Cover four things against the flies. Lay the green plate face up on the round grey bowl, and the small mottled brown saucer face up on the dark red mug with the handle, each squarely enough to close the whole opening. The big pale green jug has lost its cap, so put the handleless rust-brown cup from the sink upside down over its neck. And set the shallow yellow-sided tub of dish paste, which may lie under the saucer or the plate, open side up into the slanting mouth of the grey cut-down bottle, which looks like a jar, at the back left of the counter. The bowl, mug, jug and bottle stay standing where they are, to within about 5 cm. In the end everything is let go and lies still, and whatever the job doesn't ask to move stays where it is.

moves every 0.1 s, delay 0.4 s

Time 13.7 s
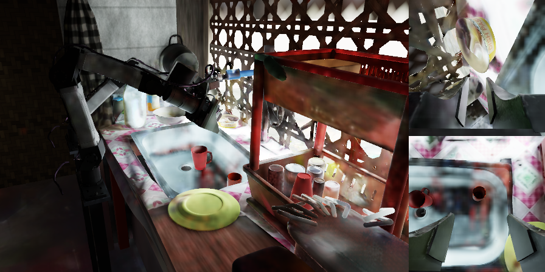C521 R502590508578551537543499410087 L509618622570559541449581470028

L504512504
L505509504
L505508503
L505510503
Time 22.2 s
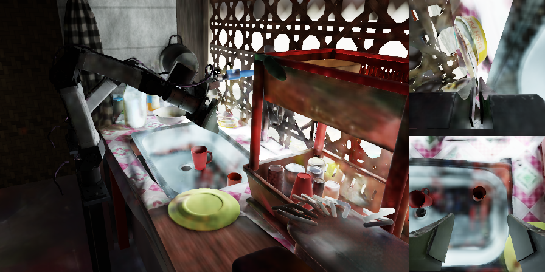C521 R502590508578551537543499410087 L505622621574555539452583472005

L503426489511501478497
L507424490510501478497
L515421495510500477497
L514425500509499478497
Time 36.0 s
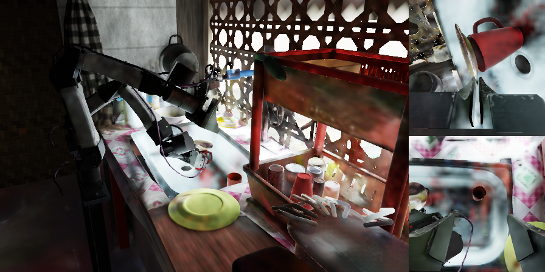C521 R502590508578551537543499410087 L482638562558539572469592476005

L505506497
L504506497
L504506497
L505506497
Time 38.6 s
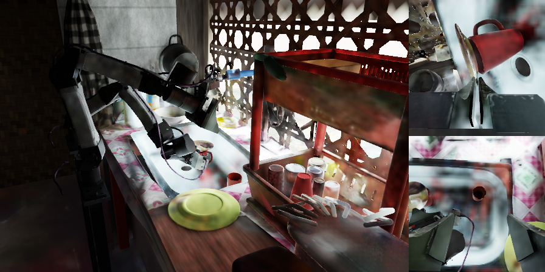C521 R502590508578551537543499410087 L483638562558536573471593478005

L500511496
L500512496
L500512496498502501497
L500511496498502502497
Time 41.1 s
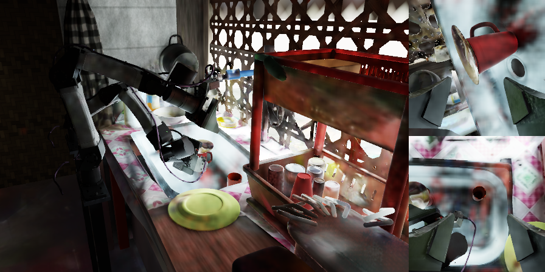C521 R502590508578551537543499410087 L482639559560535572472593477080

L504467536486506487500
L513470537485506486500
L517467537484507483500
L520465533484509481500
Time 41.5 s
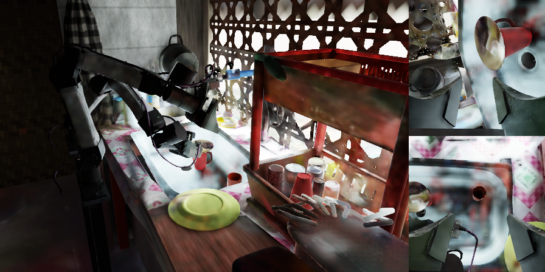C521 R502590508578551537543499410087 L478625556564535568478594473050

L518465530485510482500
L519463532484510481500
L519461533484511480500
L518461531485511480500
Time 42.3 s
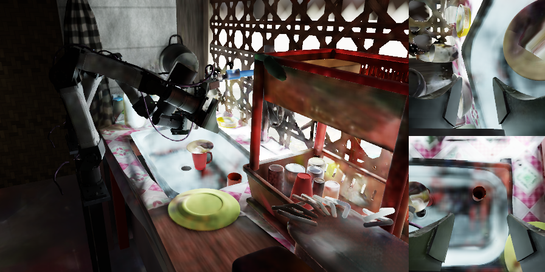C521 R502590508578551537543499410087 L480616582574535557494588453050

L524461528485511479500
L523463522486510480500
L531465519484508481500
L540464515483506480500
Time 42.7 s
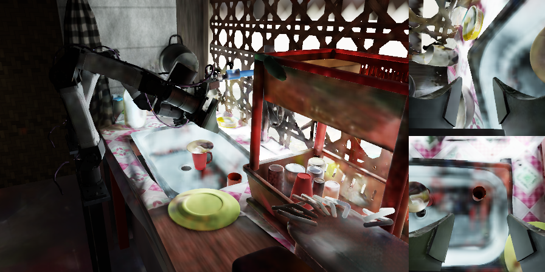C521 R502590508578551537543499410087 L483611595580533551502582444050

L544465511484505482500
L544483511483503487500
L543500510482502493500
L544506511481501495500
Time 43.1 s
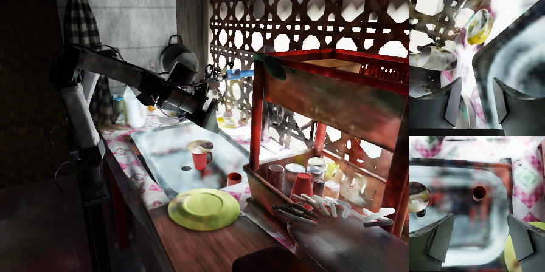C521 R502590508578551537543499410087 L488608605584530545510575434050

L544506512481500496500
L543505514481499496500
L541505513482499496500
L538510513483499497500
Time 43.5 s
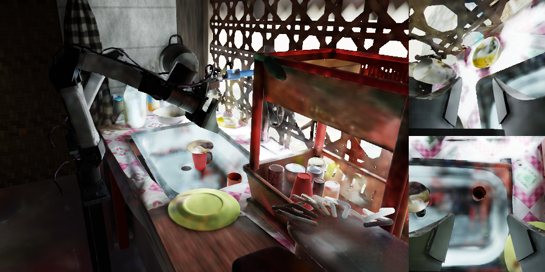C521 R502590508578551537543499410087 L502602610587524544521563425050

L533515512484500499500
L529516510486501499500
L521518508489501500500
L516516506492502500500
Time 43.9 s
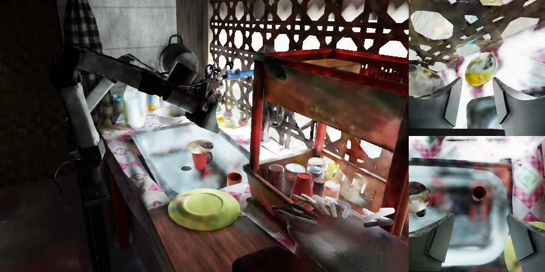C521 R502590508578551537543499410087 L516603615586526544528549418050

L513513505494503499500
L511509504495503498500
L510505505496503498500
L510502505497504497500
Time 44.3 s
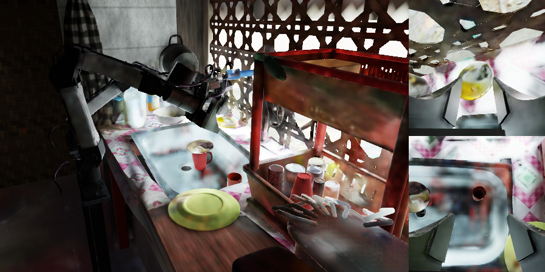C521 R502590508578551537543499410087 L525608619584530545531541414050

L509501505497504497500
L509502505497504497500
L509502505497504497500
L508500504498504497500
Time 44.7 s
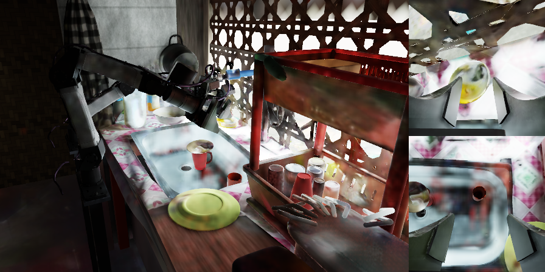C521 R502590508578551537543499410087 L527613619583533544531539413050

L506498503498504497500
L505495503498503497500
L505494503498503497500
L505494503498503497500
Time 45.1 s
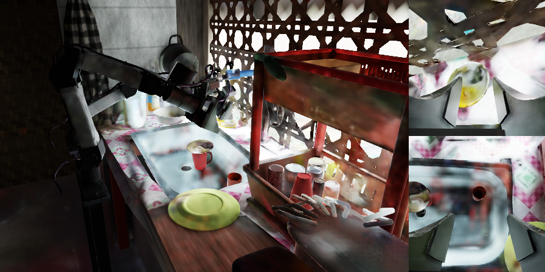C521 R502590508578551537543499410087 L529615620584533544531538413050

L505494503498504497500
L505495503498503497500
L505495503498503497500
L505495503498504497500
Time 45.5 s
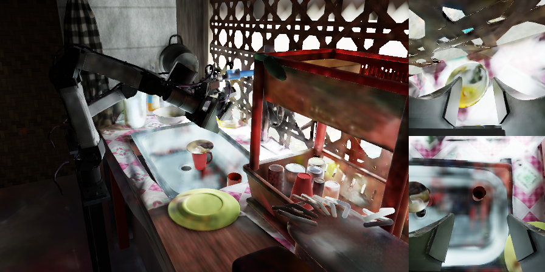C521 R502590508578551537543499410087 L529616620584533544531538413050

L505495503498503497500
L505495503498503497500
L505495503498503497500
L504495503498503497500
L504496503498503497500
L504496503498503497500
L504496502498503497500
L504496501498503497500
L504495501499503497500
L504496501499503497500
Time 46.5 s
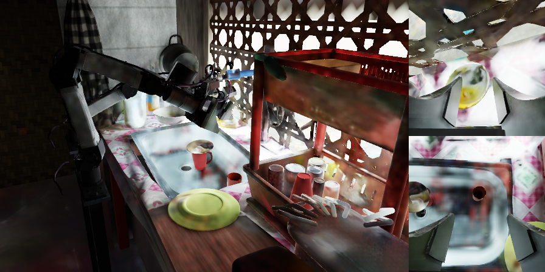C521 R502590508578551537543499410087 L529616620584533544531538413050

L504495501499503497500
L504496502499503498500
L504496501499503498500
L504495502499502497500
L503496502499502498500
L503496502499502498500
L505499502499502498500
L506502502499502498500
L508508502499502499500
L508514502
L508517502498502500500
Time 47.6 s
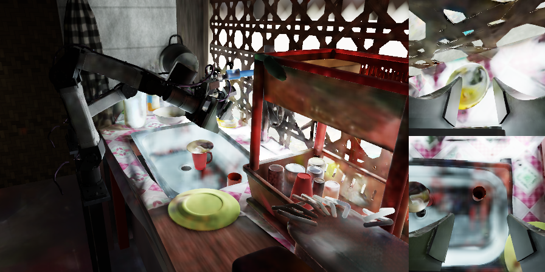C521 R502590508578551537543499410087 L529615620584533543530537412050

L507518502498502500500
L506510502498502499500
L505508502499503498500
L505505502499503498500
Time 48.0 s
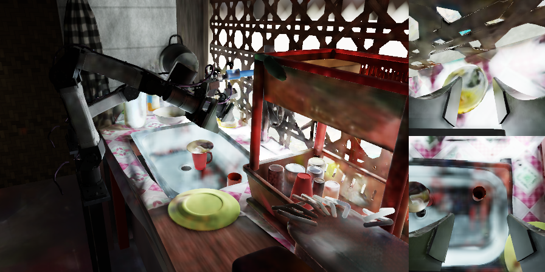C521 R502590508578551537543499410087 L531619621584533543530537412050

L505504502499503497500
L506505502499502497500
L506504503499502496500
L507502503499502496500
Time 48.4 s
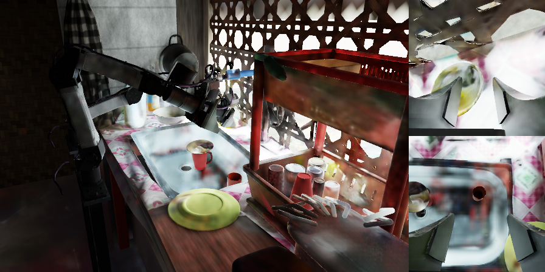C521 R502590508578551537543499410087 L532625621583535543530537412050

L507498503499502495500
L506500503499502495500
L505502503499502496500
L505502503499502496500
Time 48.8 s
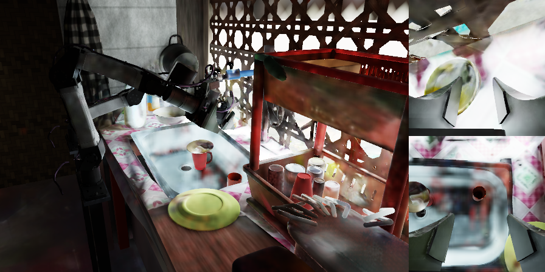C521 R502590508578551537543499410087 L532628621583536543529538412050

L505502503499502496500
L504502503499502497460
L504502503499502497460
L504500503499502497466
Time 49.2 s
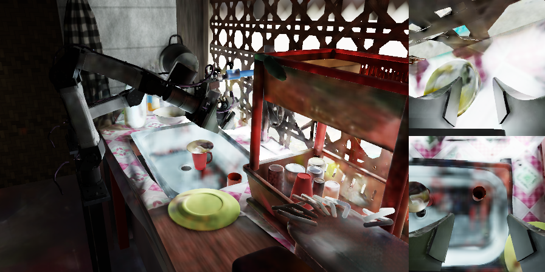C521 R502590508578551537543499410087 L532628621583535543529537412050

L503505500498503499488
L502505500499503499492
L502505500499503499492
L502505500499503499492
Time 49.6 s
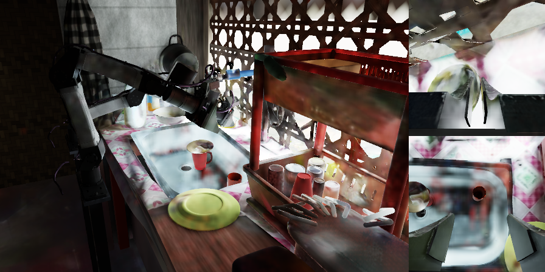C521 R502590508578551537543499410087 L533628622584533543530537412011

L502505500499503499492
L502505500498503499492
L502505500499503499492
L502505500
L502505499
L502505499
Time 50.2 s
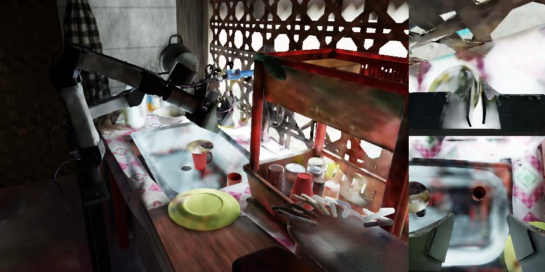C521 R502590508578551537543499410087 L533628622584533543530537412009

L501505499
L501505499
L501505500
L501506500
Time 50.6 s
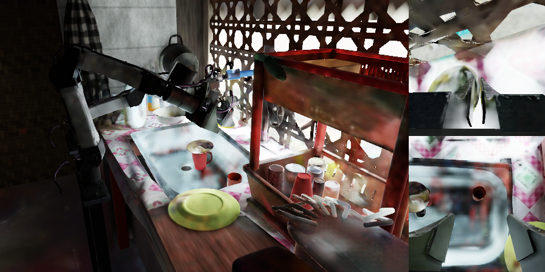C521 R502590508578551537543499410087 L533627622585533542529537412009

L501505499
L501505499
L501505499
L501506499
L501506499
L501505499
L501505499
L501506499
L501506499
L501505499
L501506499
L501505499
L501506499
L501505499
L501505500
L502502500499501498493
L503498499500501497493
L505490500500501494493
L507483500500501492493
L509474501501501489493
L511466501502501486493
L512458502503500484493
L513453503503500482493
L512450503503500482493
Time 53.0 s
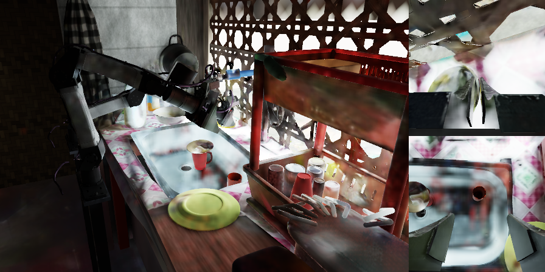C521 R502590508578551537543499410087 L534627621585532541529536411009

L512447503503500482493
L511449503503500483493
L510449503503500484493
L509453503502500486493
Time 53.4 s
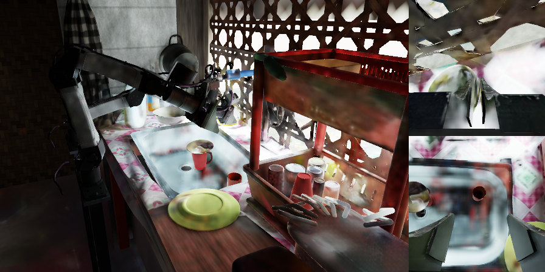C521 R502590508578551537543499410087 L536623621588525541531534411009

L508456503502500487493
L508457503502500488493
L507460503502499488493
L507460503502499489493
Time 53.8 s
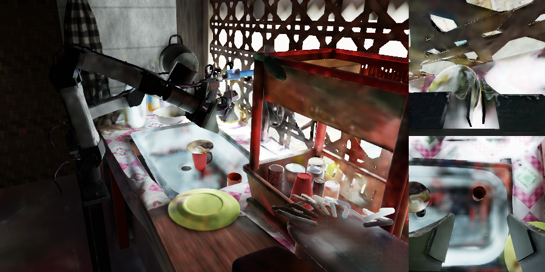C521 R502590508578551537543499410087 L537619622589519541533533412009

L506463503502499489493
L506463503502499489493
L505465503502499490493
L505465503502499490493
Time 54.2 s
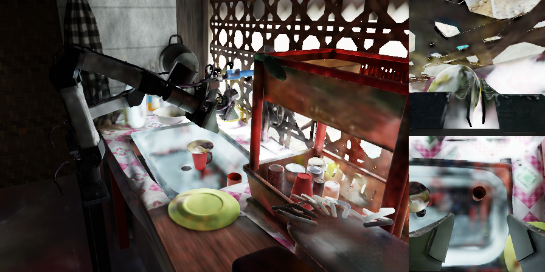C521 R502590508578551537543499410087 L538618622590518541533533412009

L505465503502499490493
L505465503502499490493
L505465503502499490493
L505466503502499490493
L504471502502499492493
L502479502501499495493
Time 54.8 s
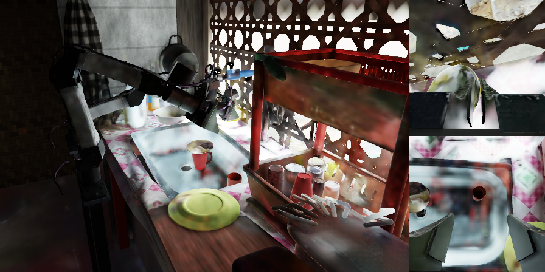C521 R502590508578551537543499410087 L538617622590517541534533412009

L500487502
L500490501
L500490501
L500490501
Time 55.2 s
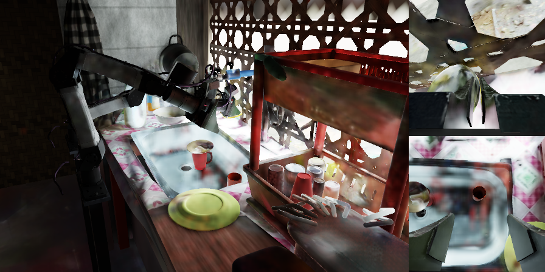C521 R502590508578551537543499410087 L539612622591511541536531412009

L500490501
L500491501
L500491501
L500491501
L499492501
L499493501
L499493501
L499493501
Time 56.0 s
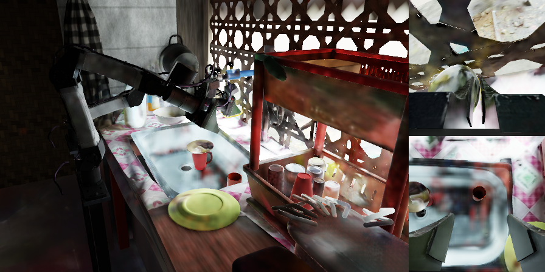C521 R502590508578551537543499410087 L539611622591510541536531412009

L499489501
L499485501501500498493
L498477501501500497493
L498469501501500495493
L495460500501500495493
L492452500501500494493
L485445500502499495493
L480437500502499494493
L471434503505499496493
L464437506507499498493
L458445512510498501493
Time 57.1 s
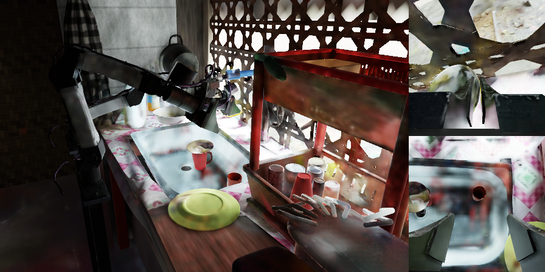C521 R502590508578551537543499410087 L539609622591510541536531412009

L455452516513497503493
L460461516513497504493
L459466515514497506493
L457469514515498507493
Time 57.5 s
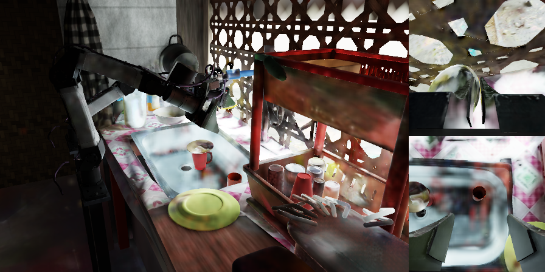C521 R502590508578551537543499410087 L531599622591510541536533413009

L456471513514498508493
L454468514515498507493
L452467514515498508493
L453471512514498508493
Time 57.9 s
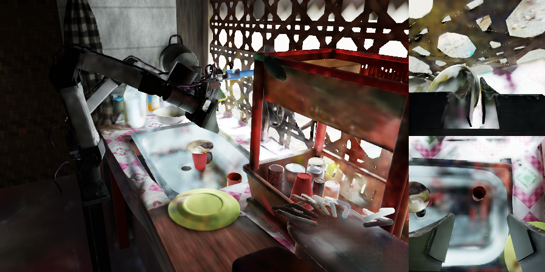C521 R502590508578551537543499410087 L520593626589512544535544417009

L452474511515499509493
L450478511515499510493
L453483510514499510493
L460485514513500510493
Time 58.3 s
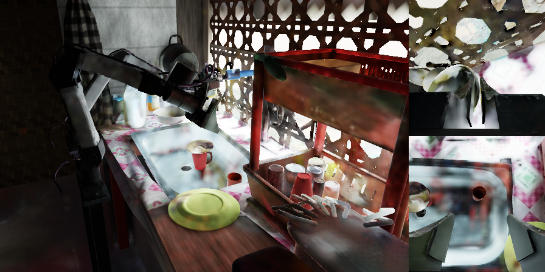C521 R502590508578551537543499410087 L507590630587515547531556423009

L466487516512500509493
L474491512510500508493
L483496510507501507493
L492498508505502505493
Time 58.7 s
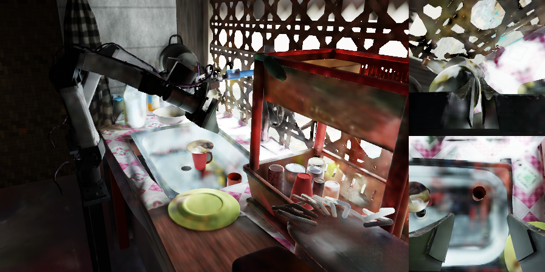C521 R502590508578551537543499410087 L495586634585518550527567431009

L496499507504502505493
L498500508503502504493
L501501506503502504493
L504502505502502503493
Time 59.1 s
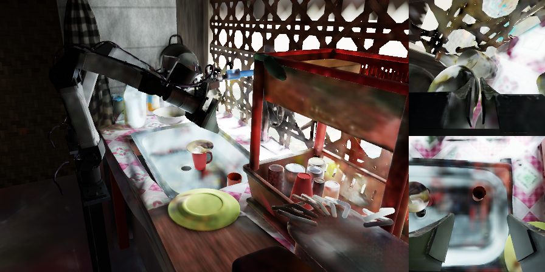C521 R502590508578551537543499410087 L490585640583518553524574437009

L505506505501502504493
L505509505501502504493
L504509505501502504493
L502508503501502504493
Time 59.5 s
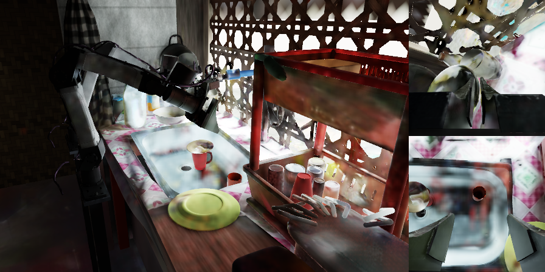C521 R502590508578551537543499410087 L489583643583517553524575439009

L501506500501502504493
L501504499501502504493
L500504499501502504493
L500504499501502504493
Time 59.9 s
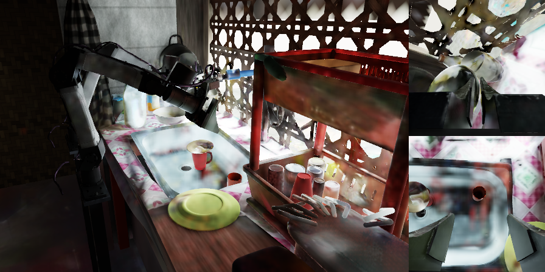C521 R502590508578551537543499410087 L491584645583517553524575439009

L500507499501502504493
L499507499500502504493
L499507499500502504493
L499507499500501504493
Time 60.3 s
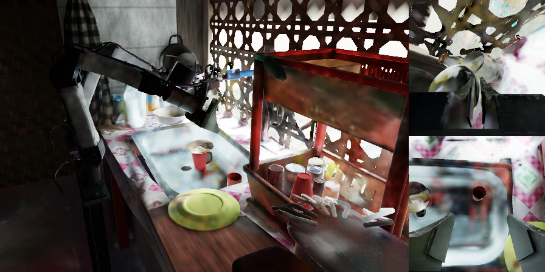C521 R502590508578551537543499410087 L491584645583516553524575439009

L499507499501501504493
L499507499501501504493
L499507499500501504493
L499507499500501504493
L499507499501501504493
L499507499501501504493
L499507499501501504493
L499507499500501504493
L499507499500501504493
L499507499500501504493
L499507499500501504493
L499507499500501504493
L499506499500501504493
L499507499500501504493
L499506499500501504493
L499506499500501503493
L499506499500501503493
R502506501498498502500 L503505505500501503493
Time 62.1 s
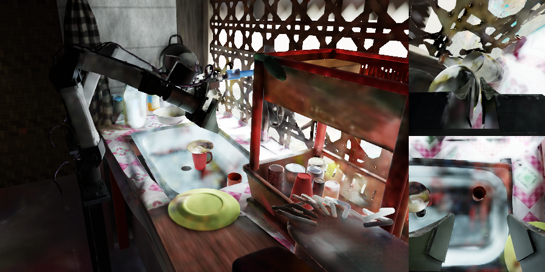C521 R502590508578551537543499410087 L491584645583517553523576439009

R505511502496496504500 L506504511500501504493
R509523503493492508500 L512503521500500505493
R512530504491488511500 L515502528500500506493
R513536505489484513500 L519504532500500506493
R512540505487482515500 L520509531499501507493
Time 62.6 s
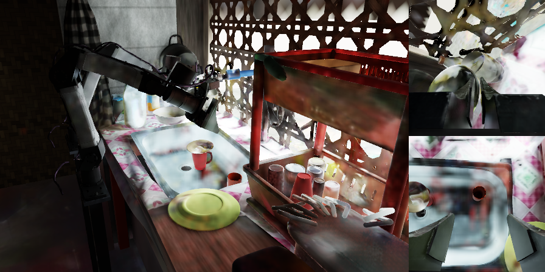C521 R502591508577551537544499410087 L492584646583517553523576439008

R511542505487480516500 L520516526498501507493
R510544505486479517500 L520520521498502508493
R507545505487479518500 L520523516498502507493
R505547506487479519500 L519524514498502506493
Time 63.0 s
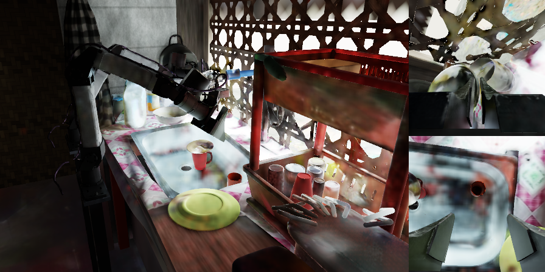C521 R507600509568562538551496414087 L498581656582516554524577441009

R502548506487479519500 L515524511498502506493
R501548506487480519500 L512524509498502505493
R497548509489482518500 L508524506499501505493
R495547510490485516500 L506522504499501504493
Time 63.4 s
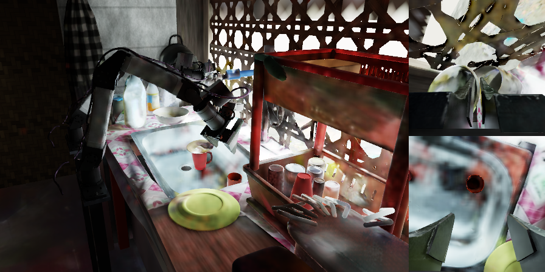C521 R515612509552576538565493424087 L506584664582518554523577441008

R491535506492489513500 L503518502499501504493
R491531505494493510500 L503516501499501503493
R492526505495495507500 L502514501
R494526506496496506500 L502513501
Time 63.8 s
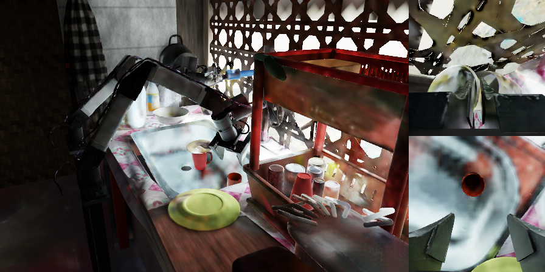C521 R521625511536586537577495437087 L510590668582520554521577440008

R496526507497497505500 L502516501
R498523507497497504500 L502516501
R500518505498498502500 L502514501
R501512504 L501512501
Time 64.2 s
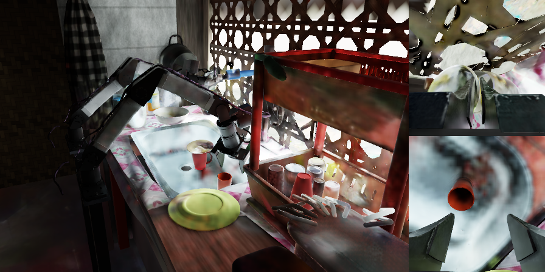C521 R521633513528589536581498442087 L511594668582522553519577439008

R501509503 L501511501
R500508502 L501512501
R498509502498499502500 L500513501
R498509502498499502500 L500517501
